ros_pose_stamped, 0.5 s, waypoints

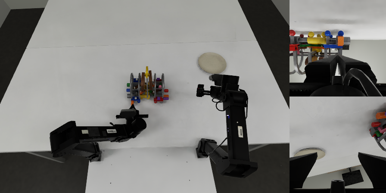R 272 -307 160, 64 16 -75, 1 98 22, 85. L 242 82 66, 96 -3 -28, 2 100 -1, 0. Camera -170 9 908, 49 0 -87, -3 -100 -2
right_pose: {position: {x: 0.2719, y: -0.3071, z: 0.1605}, orientation: {x: 0.041, y: 0.934, z: 0.103, w: 0.339}}
right_gripper: {position: 0.0852}
left_pose: {position: {x: 0.2417, y: 0.0819, z: 0.0656}, orientation: {x: 0.006, y: 0.799, z: -0.012, w: 0.601}}
left_gripper: {position: 0.0000}

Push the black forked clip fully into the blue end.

right_pose: {position: {x: 0.2721, y: -0.3071, z: 0.1605}, orientation: {x: 0.041, y: 0.935, z: 0.103, w: 0.338}}
right_gripper: {position: 0.0858}
left_pose: {position: {x: 0.2678, y: 0.1027, z: 0.1271}, orientation: {x: 0.022, y: 0.835, z: 0.017, w: 0.550}}
